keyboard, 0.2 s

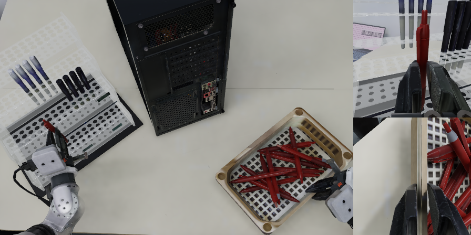R 242 792 207, -65 76 1, -55 -48 69, 9. L -328 722 335, -30 -3 95, 95 -3 30, 8. Camera 868, -6 89 45, 100 7 0

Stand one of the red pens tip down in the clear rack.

R> x9 L> f5 x8
